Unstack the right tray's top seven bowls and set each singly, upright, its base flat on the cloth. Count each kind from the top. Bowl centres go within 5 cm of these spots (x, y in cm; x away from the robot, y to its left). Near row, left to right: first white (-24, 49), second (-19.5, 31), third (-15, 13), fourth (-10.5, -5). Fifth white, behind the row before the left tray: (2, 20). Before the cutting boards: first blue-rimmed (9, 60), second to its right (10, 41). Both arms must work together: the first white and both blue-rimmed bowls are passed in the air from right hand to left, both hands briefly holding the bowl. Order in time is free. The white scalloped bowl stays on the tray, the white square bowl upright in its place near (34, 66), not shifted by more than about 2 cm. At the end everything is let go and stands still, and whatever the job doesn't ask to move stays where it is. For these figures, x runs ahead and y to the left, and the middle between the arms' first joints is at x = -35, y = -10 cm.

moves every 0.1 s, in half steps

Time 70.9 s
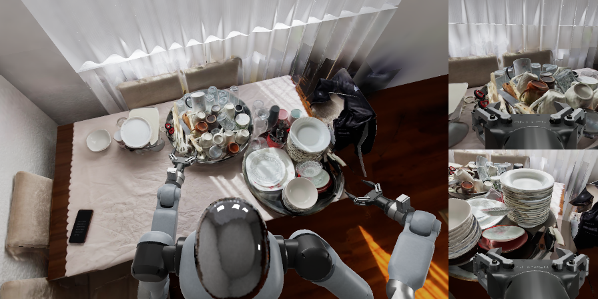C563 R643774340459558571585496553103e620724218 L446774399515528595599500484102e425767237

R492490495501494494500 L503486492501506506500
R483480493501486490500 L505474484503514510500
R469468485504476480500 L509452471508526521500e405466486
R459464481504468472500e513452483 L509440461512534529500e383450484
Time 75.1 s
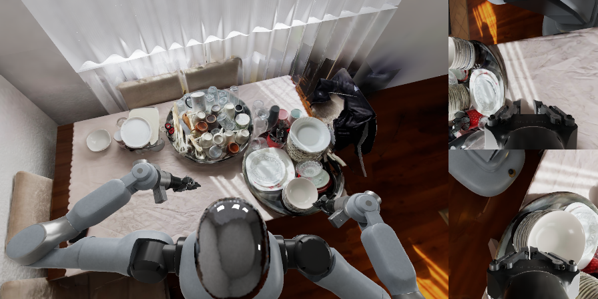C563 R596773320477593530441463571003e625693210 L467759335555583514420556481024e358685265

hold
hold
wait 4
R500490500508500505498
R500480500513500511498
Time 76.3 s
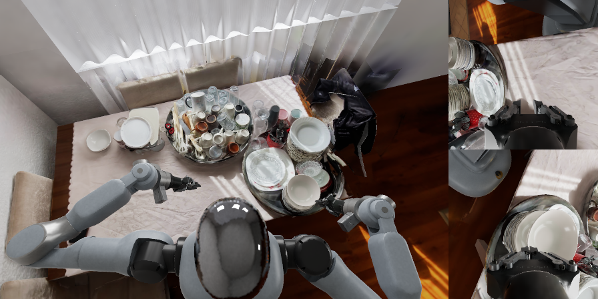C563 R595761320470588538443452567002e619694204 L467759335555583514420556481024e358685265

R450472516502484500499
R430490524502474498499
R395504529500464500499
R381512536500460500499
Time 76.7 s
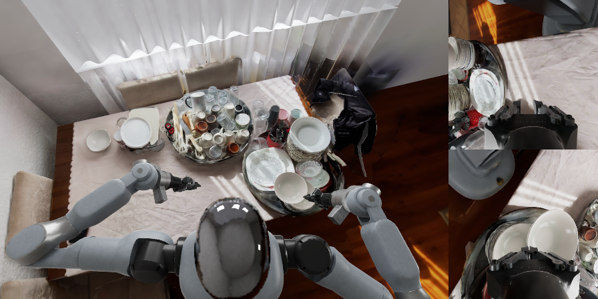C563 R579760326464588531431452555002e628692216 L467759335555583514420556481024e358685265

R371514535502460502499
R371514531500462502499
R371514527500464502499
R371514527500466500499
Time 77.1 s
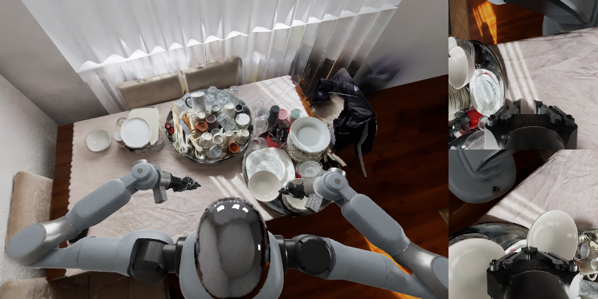C563 R553763333457587521420452536002e640689248 L467759335555583514420556481024e358685265

R372516523500472500499
R372516521500474500499
R372518515500476500499
R372518515500478500499
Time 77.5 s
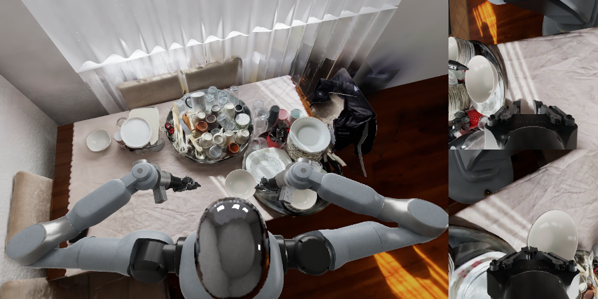C563 R527766338454588514415452522002e639684285 L467759335555583514420556481024e358685265

R387516512500480500499
R397512513500484502499
R427506514500490502499e448480592
R451504510500492500499e461478561
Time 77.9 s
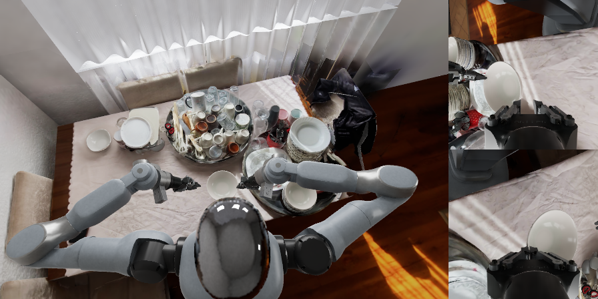C563 R509769340452587509414451513002e628683309 L467759335555583514420556481024e358685265

R481502508
R492498503
R498496502
R498496502
R498496502
R498496502
R500496502
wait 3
L512510501497500508500
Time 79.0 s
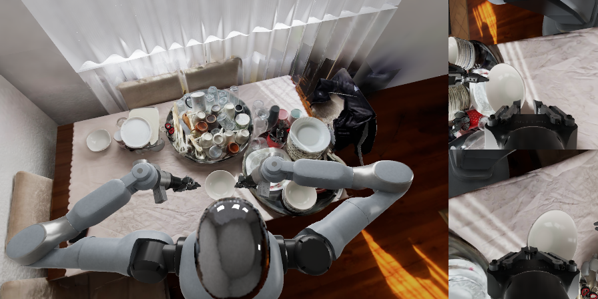C563 R507769341453588509413452512002e626681313 L467759335554583514419556481024e359681268

L522520500495500516500
L522530496494500524494
L531532495494500522494
L524528496497502512500
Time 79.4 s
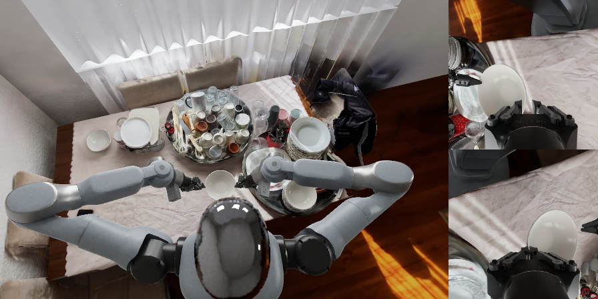C563 R507769341453588509413452512002e626681312 L472765335542590511413544479019e368655289

L516524499
L510524503
L509522507
L506512504500500502481
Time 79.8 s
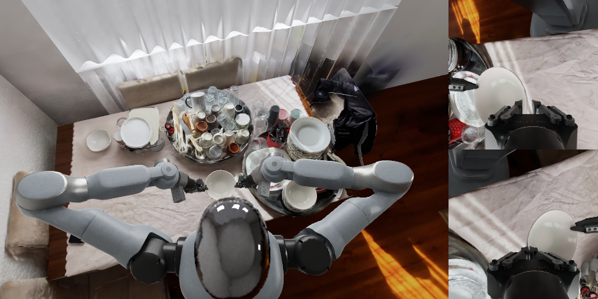C563 R507769341453588509413452512002e626681312 L475769335542590511412543479014e372653296

L502502504500500502482
L499500506500500500490
L498502504
L498502504
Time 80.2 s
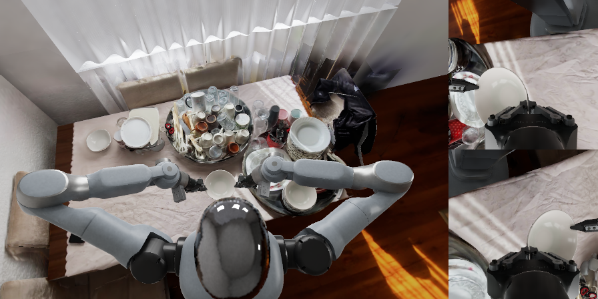C563 R507769341452587509413452512002e626681312 L475769335542590510412543479003e372653297

L498502504
L498502504
L498502504
L496500504
L498500504
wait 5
R500500500500500500517
R500500500500500500517
R498500500500500500513
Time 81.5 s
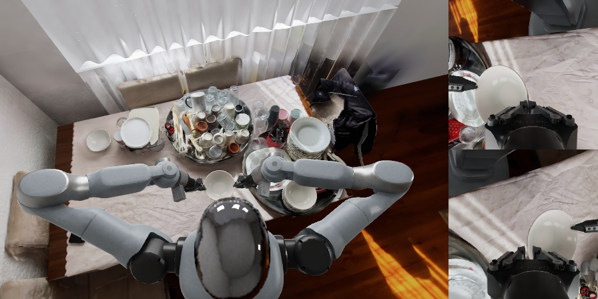C563 R507769341452588509413452512016e626681312 L474770336541591510412542479002e372653297

R498500498 L504498498
R500500498 L504498498
L502498496
R498502500 L502498496
R508484497 L504498498
R518466496 L504498498
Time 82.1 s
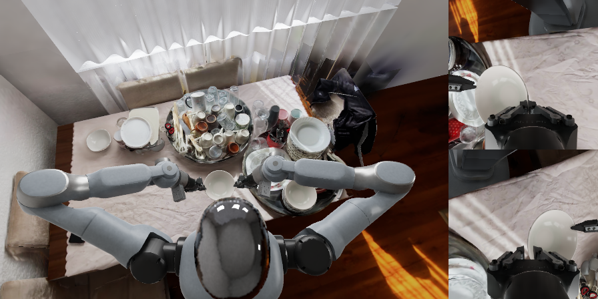C563 R508767341453588509413452513017e628681310 L474770336541591510412542479002e372653297

R537460495500504502507 L504498498
R553466492500506500507 L504498498
R582484485498512498505 L483500493500496498499
R602496483498516498500 L461504487502490500499
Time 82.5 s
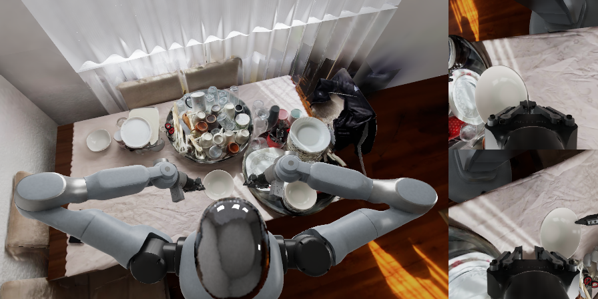C563 R522761339454588511414453518023e636681293 L472770335541590512413543477002e370656292

R622506476498522496500 L428510474500480500499
R631508475498524496500 L405512466500476498499
R631508469498528498500 L391516461499472494499
R631508469498534496500 L389514458501470492499e550328404
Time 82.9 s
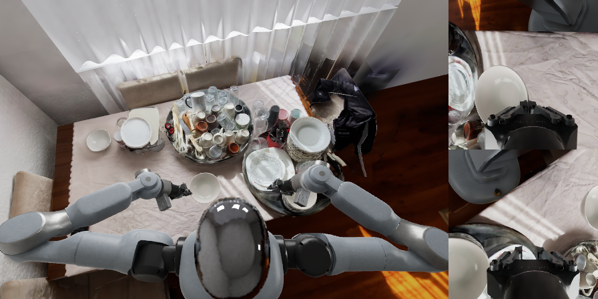C563 R550763334460590518417456534023e641688257 L456772331540590518417544466002e362664268

R628506463496538496500 L340520450500460498499e582282409
R628506463496542496500 L312522446500450500499e590316405
R628506461496548496500 L314520440500450500499e583364421
R626508454496550496500 L334522440500454500499e563416449
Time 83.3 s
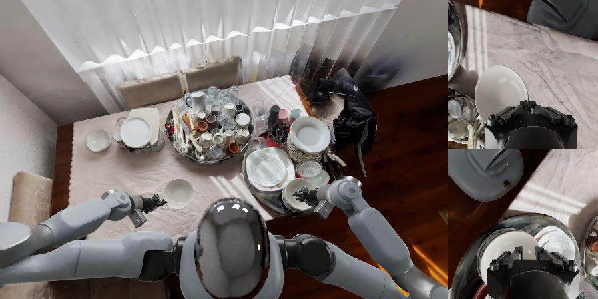C563 R577764326471592527430460559023e633695224 L425776321534589529430545444002e375634255

R614512455496540498500 L361524440500460500499
R606518461496530498500 L373524437498462500499
R578520475498518498500 L374524429498460500499
R552518482498506500500 L376524427500460502499
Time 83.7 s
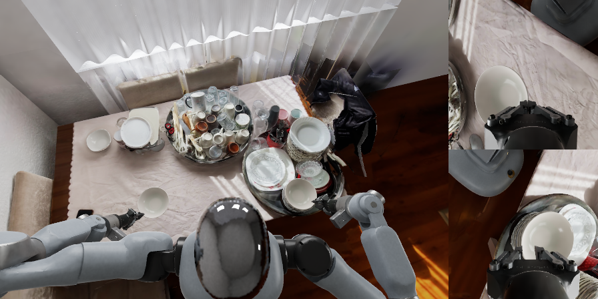C563 R596767319478593530440462571023e622697207 L400780309526589538449546427002e381627251

R521510490 L380526420498460502499
R508506495 L385524414498460500499
Re502480498 L385526408500458502499
Re502476498 L392528405500458502499e481520508
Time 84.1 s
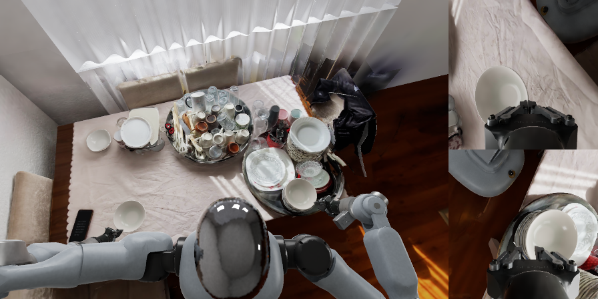C563 R598768318477593530441462571023e622696206 L378785292514589544472546416002e380629250

L398528403498460500499e477526510
L396528403498462500499
L407536414498466502499
L420542427498470502499
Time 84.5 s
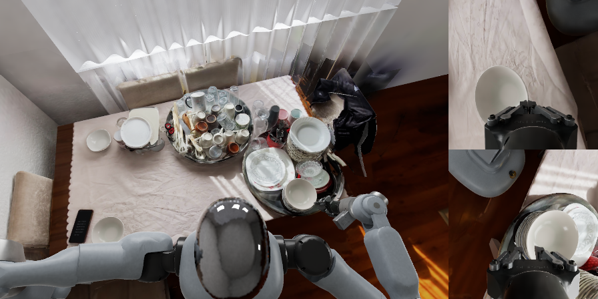C563 R598768318477593530441463571023e622695206 L359792275502589546495546411002e374636251

L454552456498482500499
L474560476500492500499
L491552493
L494542496
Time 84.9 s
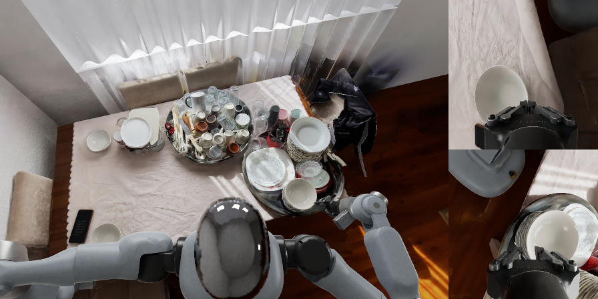C563 R598768318477593529441463571023e622694206 L355803271500589546500546411002e368646252

L494528498
L498522498e489522515
L496512498e493512513
L498504498
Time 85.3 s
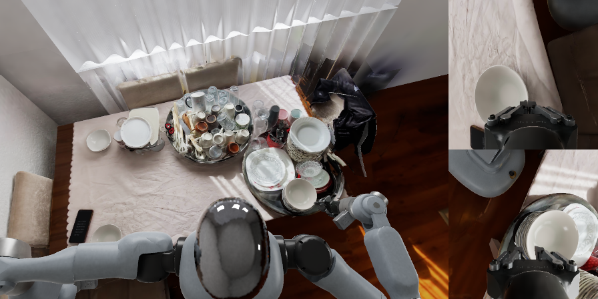C563 R598768318477593529441463571023e622694207 L354806271499589546501546411002e365650253

hold
hold
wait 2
R496514502500500500492 L500500498498500500517
R492528505500500500492 L500500498498500500517
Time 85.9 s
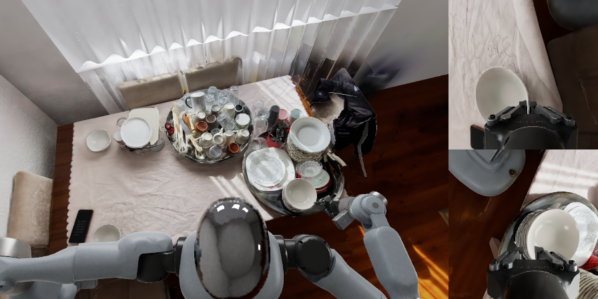C563 R598770318478593530441463571020e622694207 L354806271499589545500545411009e366649253

R488530503500500502493 L501484492500500500515
R490526505 L503470486500500500505
R492522505 L502450474498500500505
R492520505 L507436470
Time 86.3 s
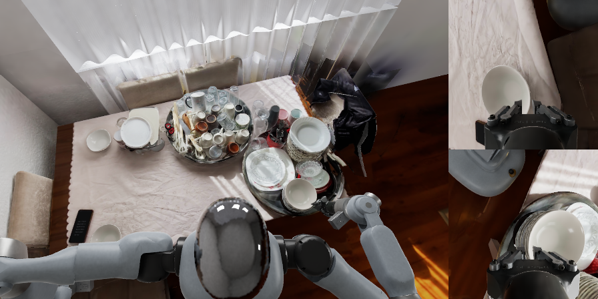C563 R596775319477593530441462571016e624695209 L353798268499589546500546411021e369644253

R496512504500500500485 L504446474
R498504500500500500485e504488504 L508464481
R498500500500500500493e504488502 L509484491
L505494492
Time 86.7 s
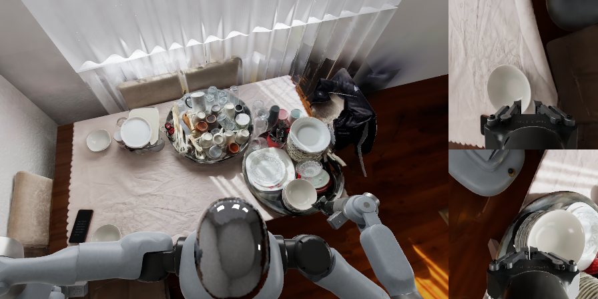C563 R596776320477593530441462571003e624694209 L353791266498589545500545411022e373637252

L506502497
L506502497
L506502497
L506502497
L504502496
L504502496
L504502496
L504502496
L502500496
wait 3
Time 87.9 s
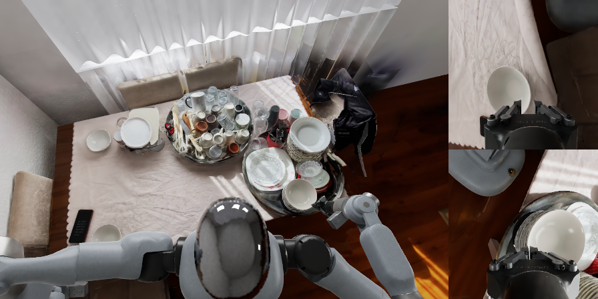C563 R596776320477593530441462571003e624694209 L354791265499589545500545411022e373637252

R500486500507500507498 L515498513500504500500
R498474500515500513498 L528494528500510500500
R502442504515502511498 L553486559502520500500
R501418506511502509499 L570482574502528500500
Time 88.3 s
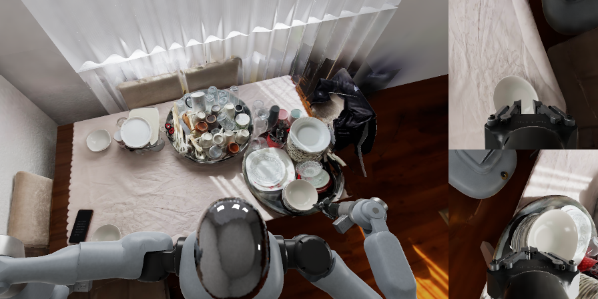C563 R595769319471589535444454569002e619694204 L361790272503589545491545411022e375634253

R485426517510494503499 L589478592502534498500
R470450520506490499499 L594478598500536498500
R427474530504476500499 L598476603502536498500
R398494538502466500499 L600474601502538498500
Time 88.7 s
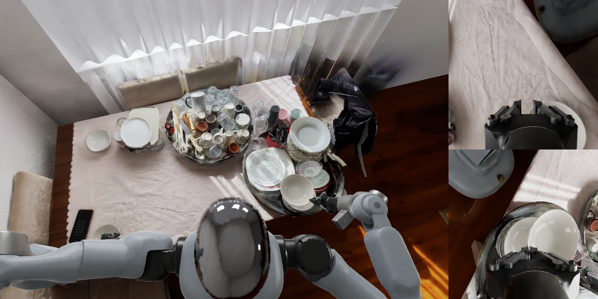C563 R586761323467588534436453561002e624693210 L379785291515589542468545416022e380628255

R374506542502458502499 L602472595502538500500e520476524
R364508545502456502499 L605472593502538500500e518480524
R358508540502458502499 L611472584500538498500
R356508536502462502499 L613470582502538498500
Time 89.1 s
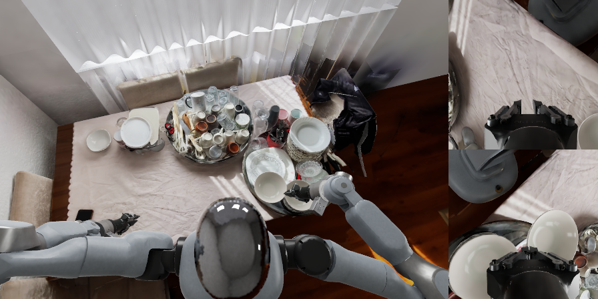C563 R559764331459588523422453540002e638690240 L400780308526590536446545428022e383624258

R357510532502466502499 L616468574502536498500
R357510530502468502499 L621466568502536498500
R359512526502472502499 L623464561502536498500
R359512524500476502499 L626466555500536498500
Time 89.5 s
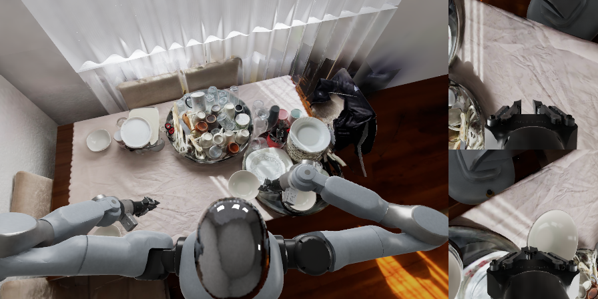C563 R531767337454588514415452524002e640685280 L423773321534590529430545444022e382625260

R368510521500478502499 L628464547500536498500
R378508522502480502499 L631462543502536496500
R412504519502488502499 L631462539502536496500
R439500513502492502499e456482571 L629462539502534498500
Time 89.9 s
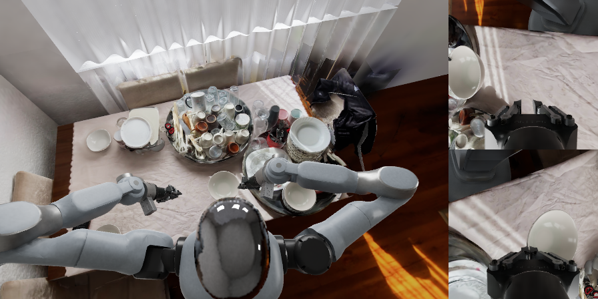C563 R510769340453588509413452514002e629683309 L448766329541589519419545463022e377631269

R469496509e477480534 L617464536502530498500
R489494509 L606468533502528498500
R497494510 L574476528502520498500
R495494508 L546484520502514500500
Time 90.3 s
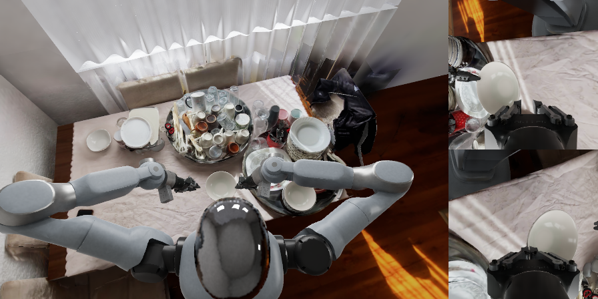C563 R508770340453588508413453513002e626681312 L467761334545589512414546478022e377635283

R495492508 L521492512
R495492508 L507496507e496508506
R495492508 Le492510499
R495492508
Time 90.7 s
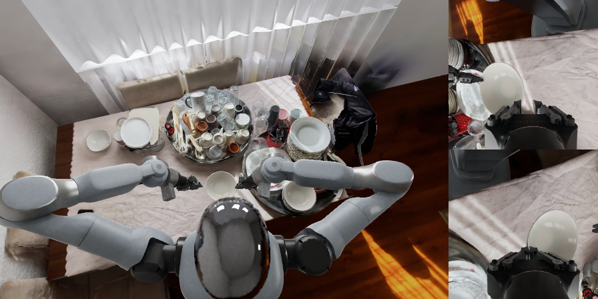C563 R508770340453588508413452513002e626681312 L468761335544589512413546480022e378635285

R495492508
R496496506
R498496504
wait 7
L512510497498500502500
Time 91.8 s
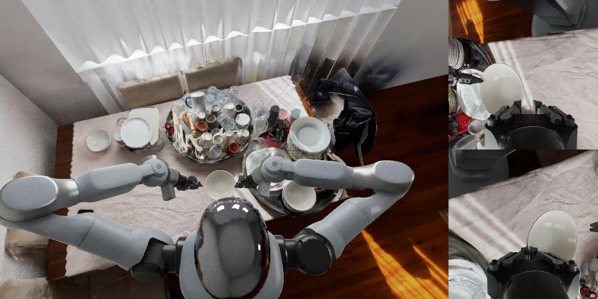C563 R507769341452587509413452513002e626681312 L469761335544589512414546479022e379635286

L522518496498500506500
L522522496499500508495
L520524498499502506495
L514524495
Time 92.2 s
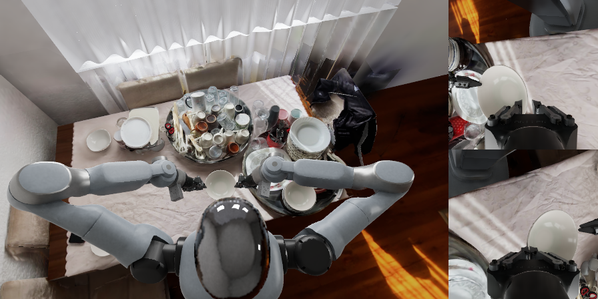C563 R507769341452587509413452513002e626681312 L473765335541590511412543479018e384634295

L510520499
L508518503
L506518502
L502512502500500500482
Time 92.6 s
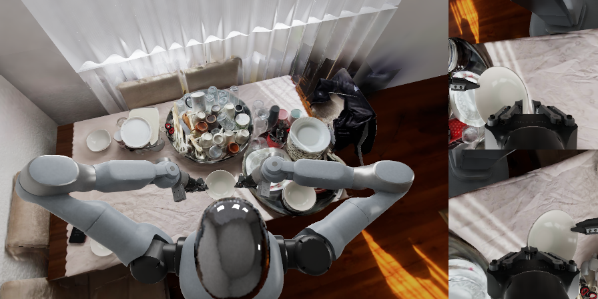C563 R507769341452587509413452513002e626681312 L475768335541590510412543479014e385635300

L500504502500500500482
L500500502502500500491
hold
hold
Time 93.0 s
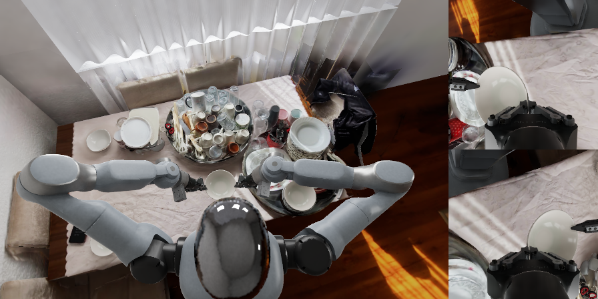C563 R507769341452587509414451513002e626681312 L475768335542590511412543479003e385635300

hold
hold
hold
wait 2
R500502500500500500517
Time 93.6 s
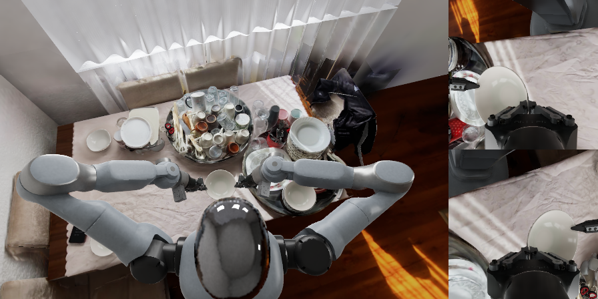C563 R507769341452587509414451513003e626681312 L475769335541590511412543479002e385635300

R500502500500500500517
R500502498500500500513
hold
hold
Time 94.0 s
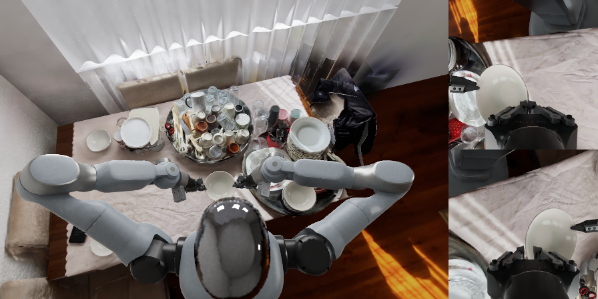C563 R507769341452587509414451512017e627681312 L475769335541591511412542479002e385635300

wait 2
R510484499
R520466496
R539460495500502500507
R555466495500506498507
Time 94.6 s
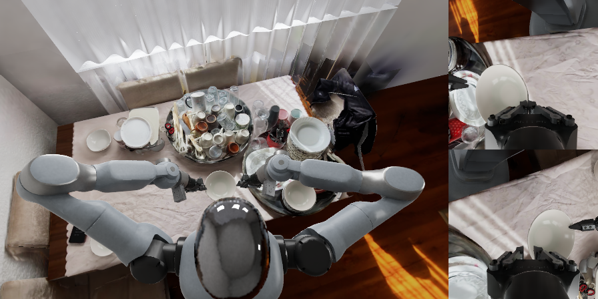C563 R513763340452588509414452514021e631680303 L475769335541590511412543479002e385636299

R583486489500512496505 L480504494500496500498
R602500485500516496500 L461506489500490500498
R622510476498522496500 L428512478498482500498
R633510475498524496500 L404514472500476500498
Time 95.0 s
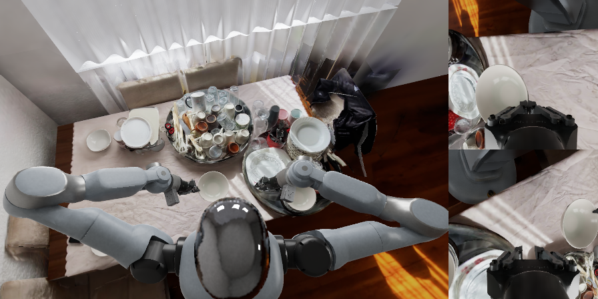C563 R535763337457589515414454524023e640683277 L464770333540590515414543472002e379637289

R635510471496530496500 L385518464498470498498
R633510471496534496500 L379518460498470498498e475492369
R629512465496538496500 L375520459500468498498e509464396
R630512463496542496500 L375520459500466498498
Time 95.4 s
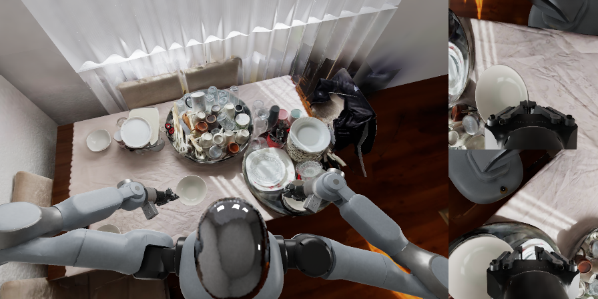C563 R563765330465591522422458546023e639692240 L440773326538589525423545454002e375634267

R628512457496546496500 L370524453498466500498
R628512453496550496500 L368526451498464500498
R618516456496540496500 L371528441498460502498
R610520461496530496500 L375530435500460502498
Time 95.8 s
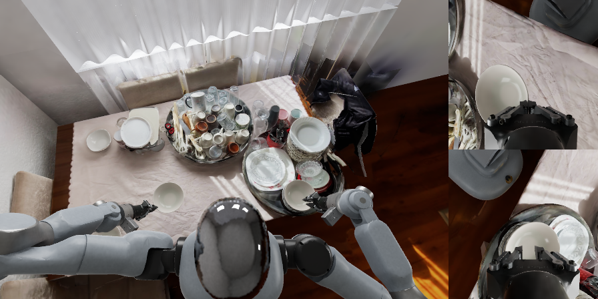C563 R588768321475592529437462568023e626697212 L416778316531589534438546436002e381626260

R581520473498518498500 L393534417498458500498
R554518480500508500500 L404538404498454502498
R523510490 L431542390498454502498
R508506495 L454546384498456500498
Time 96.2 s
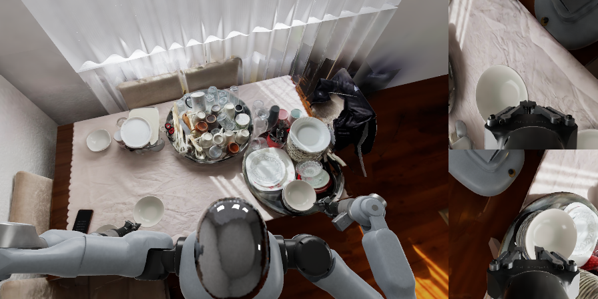C563 R598770318477592531441462571023e621697205 L399786298519589542461546420002e379628259

L469552393496462500498
Re506486504 L472556407496468500498
Re506482504 L483562444498482500498
L489566469498492500498
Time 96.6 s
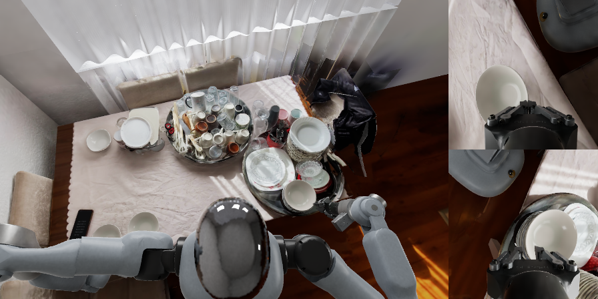C563 R597771317477592531441462571023e621695205 L396798283512589544477545414002e370640260

L493552491
L493540493
L494528496
L496522496
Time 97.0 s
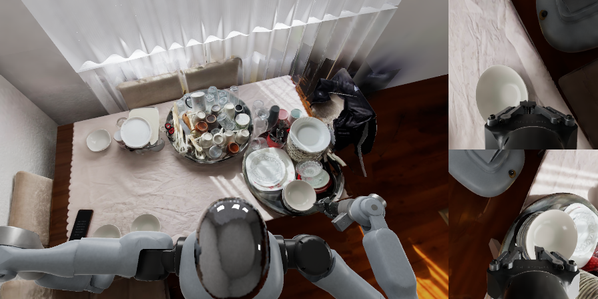C563 R597771317477592530441462571023e621695205 L395805283512589544478546414002e366649260

Re506490504 L494512496
Re506490504 L494504496
L494502496
L496502496
